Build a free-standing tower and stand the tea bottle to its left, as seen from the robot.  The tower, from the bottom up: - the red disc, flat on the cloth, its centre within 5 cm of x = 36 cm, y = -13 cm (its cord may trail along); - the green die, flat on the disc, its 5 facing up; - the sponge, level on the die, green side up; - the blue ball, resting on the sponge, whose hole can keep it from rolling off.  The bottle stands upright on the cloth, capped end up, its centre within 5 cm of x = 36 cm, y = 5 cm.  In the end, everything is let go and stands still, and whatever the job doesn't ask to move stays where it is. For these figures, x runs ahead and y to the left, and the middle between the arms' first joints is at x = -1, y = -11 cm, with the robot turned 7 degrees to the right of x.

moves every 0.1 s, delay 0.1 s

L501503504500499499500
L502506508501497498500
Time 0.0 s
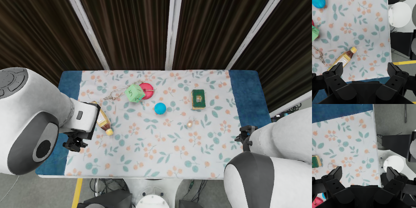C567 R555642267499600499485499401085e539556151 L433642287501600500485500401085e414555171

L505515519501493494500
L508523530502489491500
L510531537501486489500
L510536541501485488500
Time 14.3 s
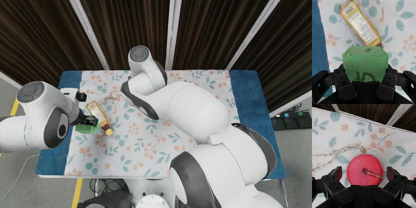C567 R471700368494597522598501522085e525593258 L414678304502600502600498495059e417547207

R500501506 L497498484497498502490
R500500505 L497498485497498502490
R500500505 L497498485497498502490
R500501505 L497499485497498502490
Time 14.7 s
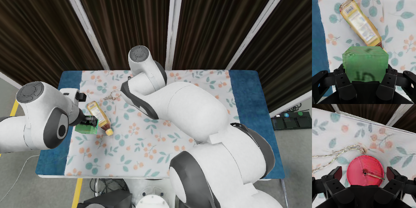C567 R471700369494597522598501522085e525593258 L414678304502600502600498496059e417547206

R500501504 L497499485497498502490
R500501504 L497499485497498502490
R500501504 L497499485497498502490
R500501504 L497498485497498502490
R500501504 L497498487498498502490
R500501504 L498498491
R500501503 L498498494
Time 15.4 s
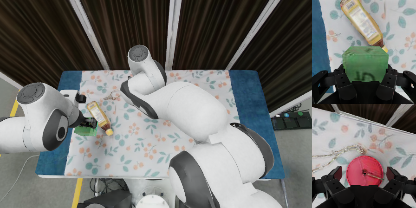C567 R471700369495597522597500523085e525594258 L413678301501600501600499497059e416547205

R500501502 L499499495
L499499495
L499500495
L499500496
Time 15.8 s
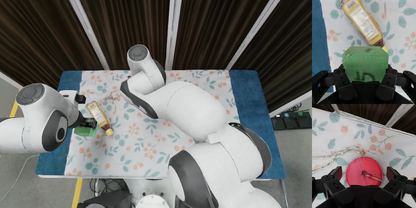C567 R471700370495597522597500523085e524595259 L413678301501600501600500497059e416548204

L499500496
L499499496
L499499496
L499499496
L499500496
L499500496
L499500497
L499500497
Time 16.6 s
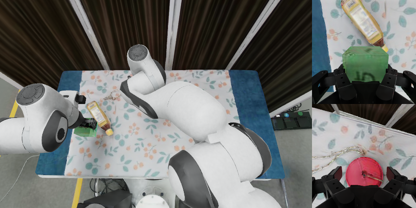C567 R471700370495597522597499523085e524596259 L413678301500600501600500497059e416548204

L499499497
R499503504 L499499497
R498506509 L499499497
R496512518501501501500 L499500497
R494518525 L499500498
R495518523 L499500498
R496516519
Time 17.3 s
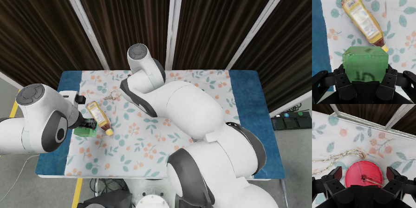C567 R470703373495597522597500523085e524600260 L413677301500600501600500497059e416548204

R496514514
R497513510
R497515507
R498517505
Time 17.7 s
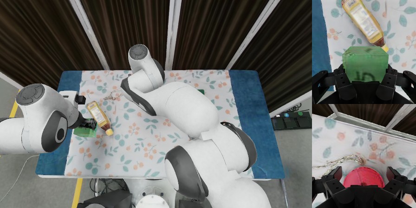C567 R470707376495597522597500522085e523605262 L413677300500600500600500498059e416548203

R498518505
R499516505
R498514506
R498511506
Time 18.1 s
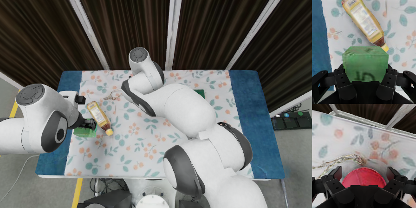C567 R470712375495598521597500522085e522608263 L413677300500600500600500498059e416548203

R498510507
R498510507
R498509507503500501500
R498507507503500501500
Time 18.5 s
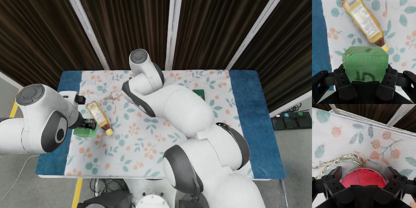C567 R470714375496598520597500522085e522610263 L413677300500600500600500498059e416548203

R497504507503500501500
R497502507503500501500
R497501507503500501500
R497501507503500501500
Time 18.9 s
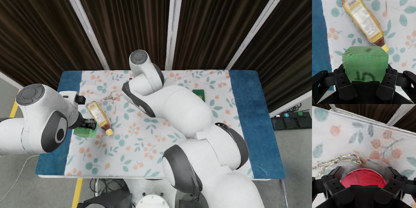C567 R470715375496598520597500522085e522611263 L413677300500600500600500498059e416548203

R498501507503500501500
R498501506503500501500
R498501506503500501500
R498502506503500501500
R498502506503500501500
R498502506503500501500
R498501506503500501500
R498501506503500502500
R498501505503500501500
R498501505
